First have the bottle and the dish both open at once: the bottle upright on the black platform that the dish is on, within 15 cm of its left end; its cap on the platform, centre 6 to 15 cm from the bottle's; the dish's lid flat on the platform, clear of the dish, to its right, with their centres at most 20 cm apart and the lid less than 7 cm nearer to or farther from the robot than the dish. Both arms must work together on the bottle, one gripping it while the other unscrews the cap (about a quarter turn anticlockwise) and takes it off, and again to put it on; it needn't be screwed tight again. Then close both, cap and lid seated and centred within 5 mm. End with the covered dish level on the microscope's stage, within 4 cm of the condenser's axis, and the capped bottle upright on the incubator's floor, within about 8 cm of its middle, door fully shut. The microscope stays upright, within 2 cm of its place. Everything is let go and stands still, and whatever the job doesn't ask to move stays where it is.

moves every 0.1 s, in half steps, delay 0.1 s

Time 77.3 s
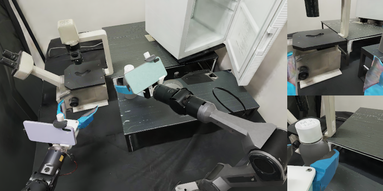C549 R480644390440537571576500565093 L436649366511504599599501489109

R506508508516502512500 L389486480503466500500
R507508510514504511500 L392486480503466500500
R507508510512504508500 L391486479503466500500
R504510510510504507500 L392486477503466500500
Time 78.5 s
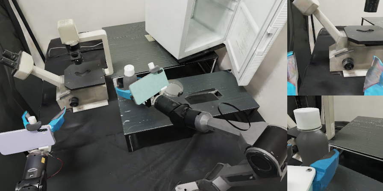C549 R480647391438524575577501564093 L404651359476508597597500524109

R506506506 L456470491509488503500
R506504506 L457472493507488501500
R507504504 L463472495507490501500
R506504503 L466472495507490501500
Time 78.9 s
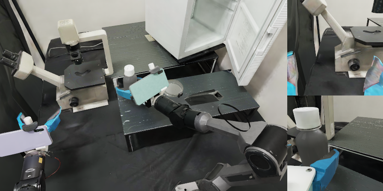C549 R480648391438523575577501564093 L400650358472508596596500528109

R506504503 L467476494506490503500
R506504506 L469478495506492503500
R506504506 L472478495506492503500
R506502506 L476478496506494503500
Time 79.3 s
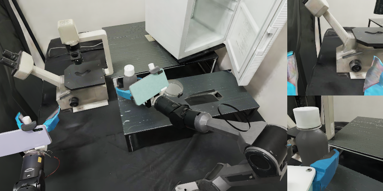C549 R480648391438523575577501564093 L399650358471507595596500529109

R506504503 L477478498506494503500
R506504503 L480478498506494503500
R507504504 L480478498507494501500
R506502506 L480478498506494503500
R506502506 L480478498506494503500
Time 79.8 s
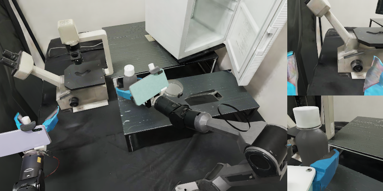C549 R480648391438523575577501564093 L398650358470507595595500530109

R504502504 L482478499506496503500
R504502504 L482478499507496501500
R504502504 L482478499507496501500
R506502506 L482478499507494501500
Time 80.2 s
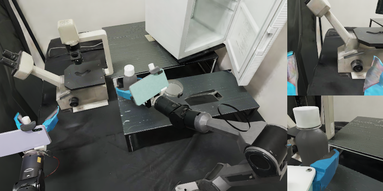C549 R480648391438523575577501563093 L398650358470507595595500530109

R506502506 L482478499506494503500
R506502506 L480478498506494503500
R504502504 L482478499506496503500
R504502504 L482478499507496501500
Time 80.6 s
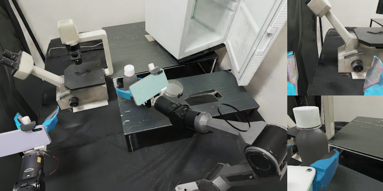C549 R480648391438523575577501564093 L398650358470507595595501530109

R506502506 L482478499507496501500
R506502506 L482478499507496501500
R506502506 L482476499506496503500
R504502504 L482476499506496503500
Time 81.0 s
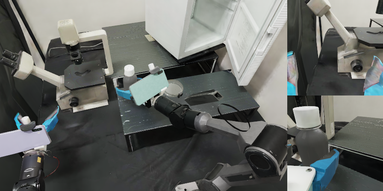C549 R480648391438523575577501564093 L398650358470508595595500530109

R504502504 L483476498506496503500
R506502506 L483478498507494501500
R506502506 L482478499507494501500
R513502507 L480478498506494503500
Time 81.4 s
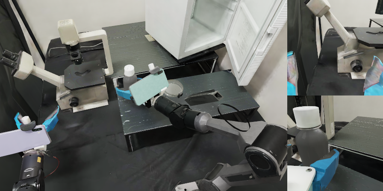C549 R480648391438523575577501564093 L398650358470507595595500530109

R519502509503504500500 L482478496506494503500
R517502508503504500492 L483480498506496503500
R513500507503504500492 L483478498506496503500
R510496507503504500485 L483480498507496501500
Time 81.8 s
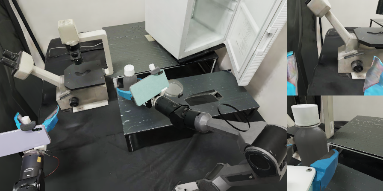C549 R481649391438524575577501563087 L398650358470507595595500530109

R510494507504504501485 L483480498507496501500
R509496505503502500485 L483478498506496503500
R509496505503502500485 L483480498506496503500
R507496504503502500485 L482480496506494503500
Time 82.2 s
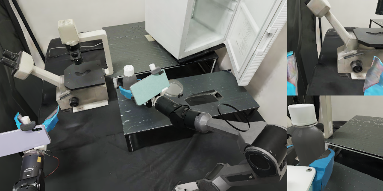C549 R482649392439524576578501562067 L398650358470507595596500530109

R506496503503502500485 L480480498506494503500
R506496503503502500492 L480480498506494503500
R507496504503502500492 L482480496506496500500
R511480505503502500492 L483480498506496500500
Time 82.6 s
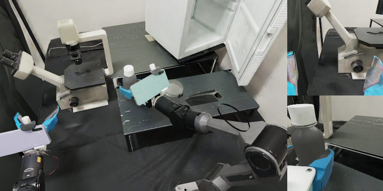C549 R482649392439524576578501562066 L398650358470507595595501530109

R516466507 L482480496506494500500
R521430509501504499490 L482480496506494503500
R529394516501504499490 L480478498506494503500
R540362524504506501490 L483478498506496503500
